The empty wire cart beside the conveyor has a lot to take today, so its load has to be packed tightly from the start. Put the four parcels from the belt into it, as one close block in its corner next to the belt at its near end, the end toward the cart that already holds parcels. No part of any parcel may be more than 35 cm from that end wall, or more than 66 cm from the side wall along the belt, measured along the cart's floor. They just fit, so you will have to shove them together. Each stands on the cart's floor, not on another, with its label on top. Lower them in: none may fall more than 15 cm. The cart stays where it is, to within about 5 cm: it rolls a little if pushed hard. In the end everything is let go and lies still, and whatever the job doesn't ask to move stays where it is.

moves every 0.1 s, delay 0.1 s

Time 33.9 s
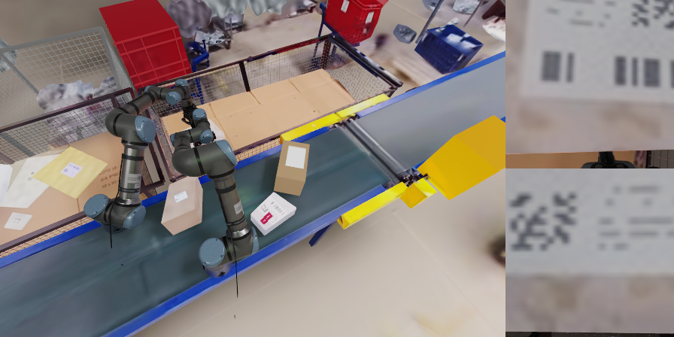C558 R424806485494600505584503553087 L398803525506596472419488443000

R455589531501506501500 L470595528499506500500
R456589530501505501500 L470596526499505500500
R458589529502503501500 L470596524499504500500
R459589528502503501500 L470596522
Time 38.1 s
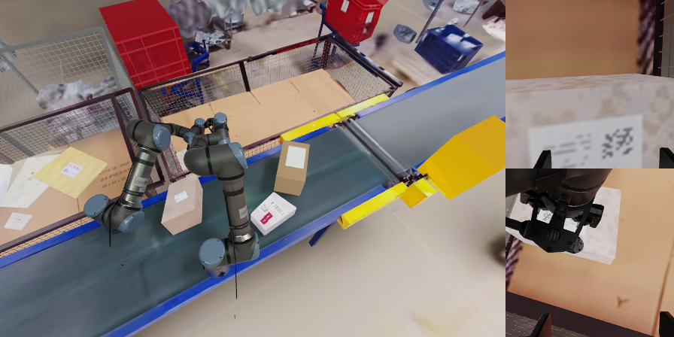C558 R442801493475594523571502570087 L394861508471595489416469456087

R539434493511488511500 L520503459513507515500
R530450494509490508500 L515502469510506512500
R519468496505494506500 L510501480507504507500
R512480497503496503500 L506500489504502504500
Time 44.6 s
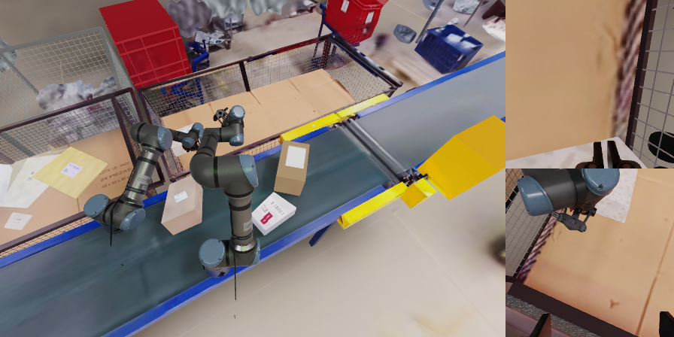C558 R455773483463589528563501577087 L371873525455589499422461451008

R503465466496504497500 L508419411502490495494
R503465466496504497500 L508419410502490495500
R503465466496504497500 L508419410502490495500
R503465466495504498500 L508419410502490495500
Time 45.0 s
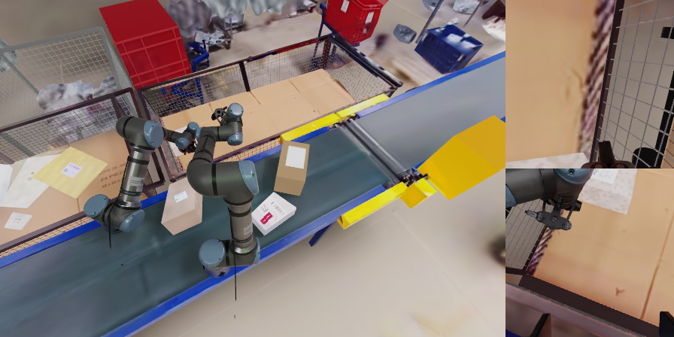C558 R456765475467590526566503575087 L373853505459591497425465444001

R502466462495503498500 L508419410502489494500
R500468459495502498500 L508419410501488494500
R498472452495499498500 L509420409501485492500
R495475445495497497500 L509421409501483491500
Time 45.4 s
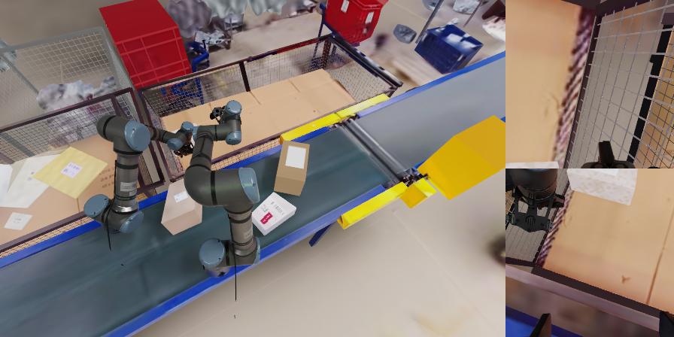C558 R456756465469592523568504573087 L376830481464593495429470436000

R492479437495493497500 L510422408501480490500
R490483430494490497500 L511423407500478489500
R488487425494487498500 L511425406500477487500
R486490421494484498500 L511426405500476486500
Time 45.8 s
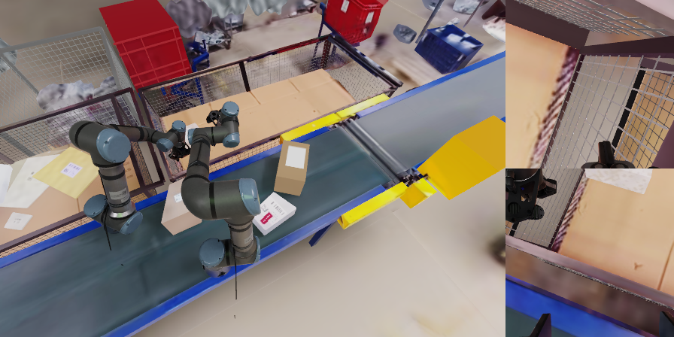C558 R455750451470594518565506576087 L379810459473596491438476425000

R484493418494481498500 L510428404501475485500
R482495415495479499500 L510430403501474485500
R481497414495476499500 L509431401501473484500
R481499413495475499500 L509432401502473484500
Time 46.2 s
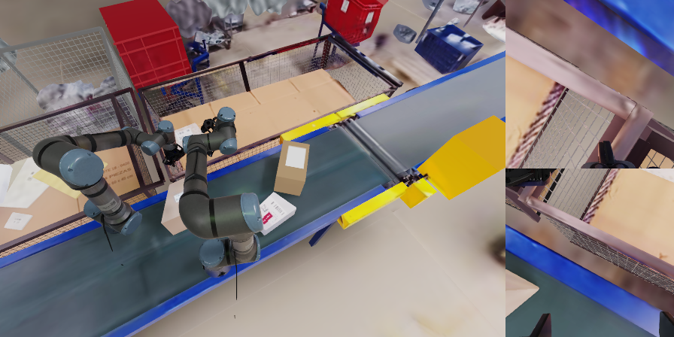C558 R451748432470595508553509584087 L382792437487599488452484414000

R481500412495474499500 L509433400502474484500
R481501412496473498500 L509434400503474484500
R480501411496472499500 L509435400503475484500
R480502411496472499500 L509435400503476484500
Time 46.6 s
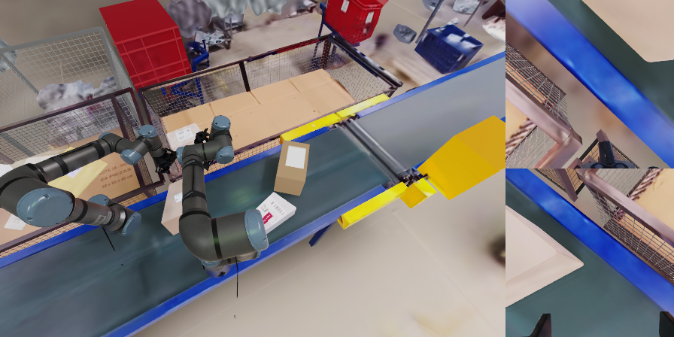C558 R447748413470595499537512592087 L384777416501599489469490406000

R480502412497471499500 L509436402503478484500
R480503414497471500500 L508437403503480485500
R483503422498474500500 L507444413503483487500
R485503431498477500500 L506451422502485489500
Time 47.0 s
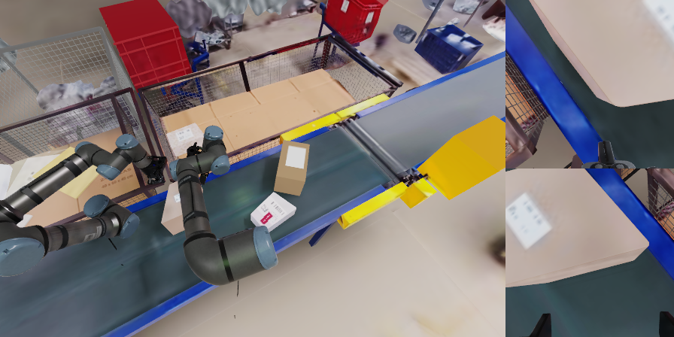C558 R442749390473596489511515598087 L387758390518598495489497401000

R489502446498482500500 L504462440502489491500
R491502460499486500500 L503471455501492493500
R495501474499491500500 L502482472501495496500
R497500485500495501500 L501489484500497497500
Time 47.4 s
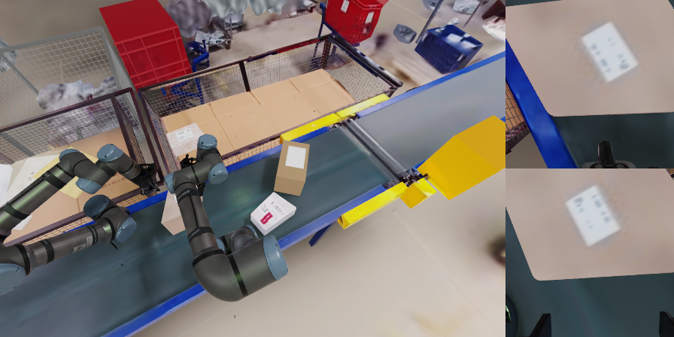C558 R439749376475595483495516599087 L389748374526597500499500400000

R498500492 L501495492
R499500496 L501498496
R500500497 L500499498
hold
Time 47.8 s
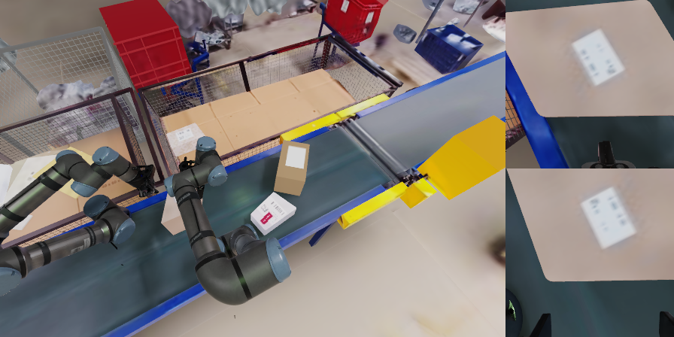C558 R439749373475595482492517598087 L389746371528596500501500400000

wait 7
R499505500 L501505500
R498510500 L502510500
R495522500 L503523499
R493533499 L504534498
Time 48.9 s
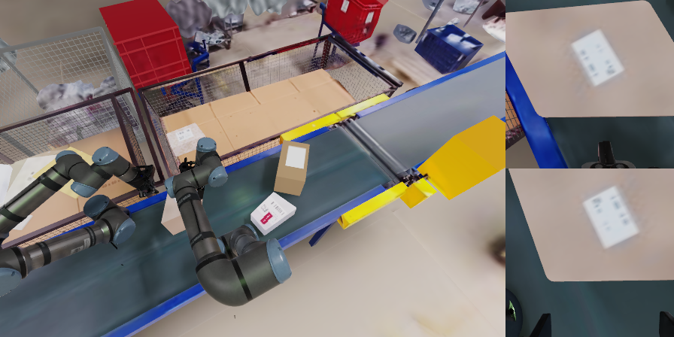C558 R439750372475595482491516598087 L389747371528596500501500400000

R492541499 L504543498
R492546499 L504548499
R493548499 L504549499
R494547500 L504548499
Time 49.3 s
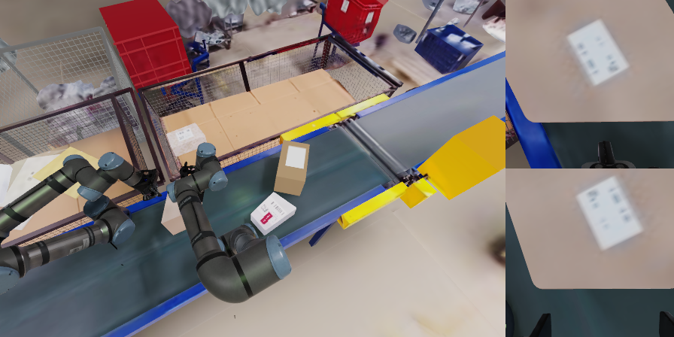C558 R437758372475595482491516598087 L390755371528596500501500400000

R493541500 L505542500
R492535500 L506536500
R491524500 L508525500
R489515500 L510516500
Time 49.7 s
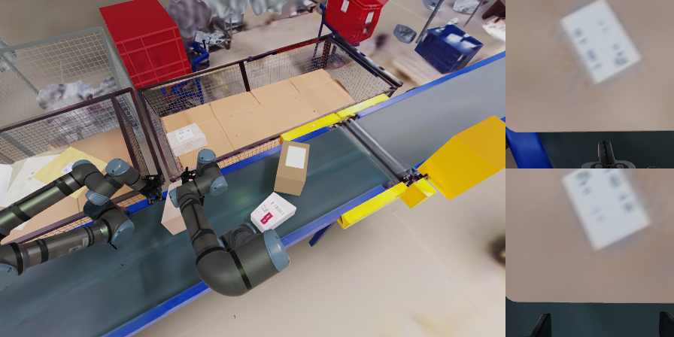C558 R435769372475595482491516598087 L392766371528596500501500400000

R490506500 L509507500
R490500500 L509501500
R492492500 L507493500
R494486500 L505485500
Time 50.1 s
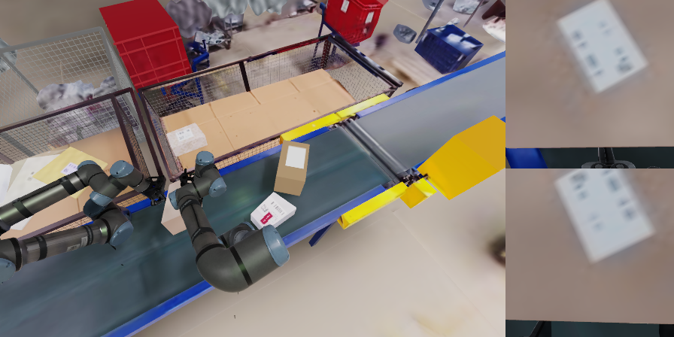C558 R433772372475595482491516598087 L393769371528596500501500400000

R495476501 L504476500
R496468501 L503468500
R497469501 L502470500
R497472501 L502472500
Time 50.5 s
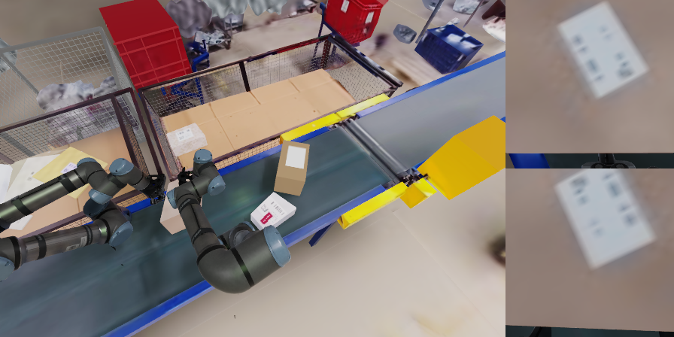C558 R432767372475595482492517598087 L394764371527596500501499400000

R498480501 L502480500
R498487501 L502487500
R498492501 L502492500
R498495501 L502495500
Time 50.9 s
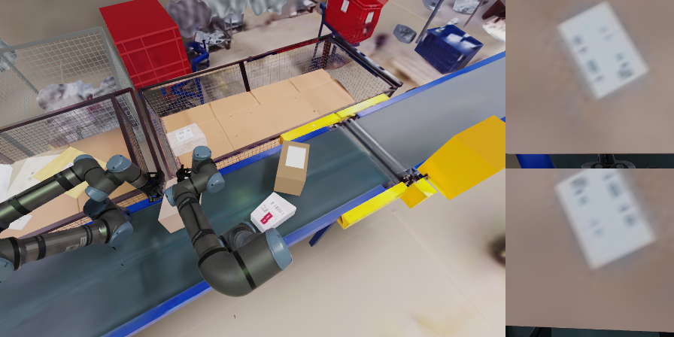C558 R432762372476595482492517598087 L394760371527596500501499400000

R498497501 L502496500
R497497501 L502497500
R497498501 L502497500
R497498501 L502498500
R497498501 L502498500
R497497504 L502497504
R497496508500501500500 L501497508501501500500
R496494517500503500500 L501495520501504500500
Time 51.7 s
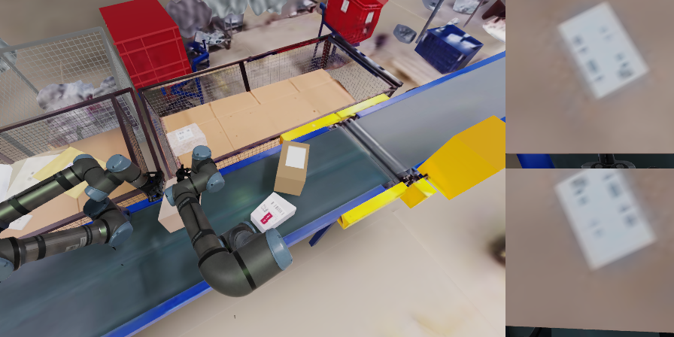C558 R432762372476595482492517598087 L394759371527596500501499400000

R495492525500506500500 L500493531501506500500
R493490538500509501500 L499491549500509499500
R492488549500512501500 L499488563500512499500
R491486561501515501500 L498487578500515499500
